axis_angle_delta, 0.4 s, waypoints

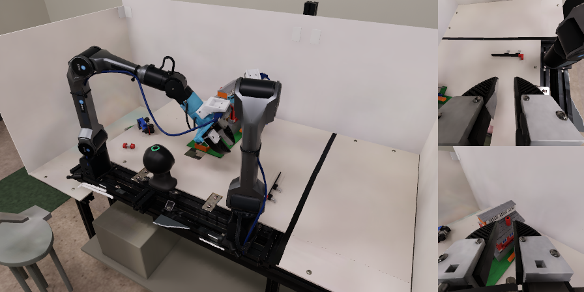R 433 -62 341, 71 66 -25, 68 -73 -1, 26. L 153 -147 296, 18 -62 -76, -98 -13 -13, 29. Camera -543 -509 840, 71 40 -57, 49 -87 0

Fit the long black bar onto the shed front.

right position: 0.0 0.0 0.0
left position: -2.7 -10.3 -8.9; rotation: 0.36 0.76 -0.53 9.7; gripper: 3.0
